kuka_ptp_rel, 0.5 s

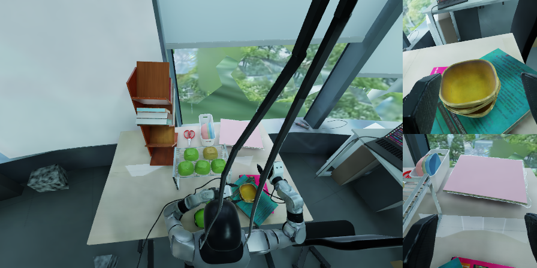R joints -16 -69 -40 -16 85 63 -6, 333 -274 268, 96 15 -24, 14 -99 -4, 69. L joints -56 29 -38 -32 -50 44 -14, 219 -126 200, 11 -98 -19, -98 -7 -20, 63. Camera -115 66 1021, 67 -3 -74, -6 -100 -1

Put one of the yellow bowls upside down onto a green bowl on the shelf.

R: PTP_REL {A1 4.46, A2 -1.49, A3 -4.80, A4 1.66, A5 -4.11, A6 1.20, A7 7.47}
R: GRIP(68.9)
L: PTP_REL {A1 -9.76, A2 -4.22, A3 -4.02, A4 2.69, A5 -0.68, A6 9.40, A7 1.83}
L: GRIP(63.5)
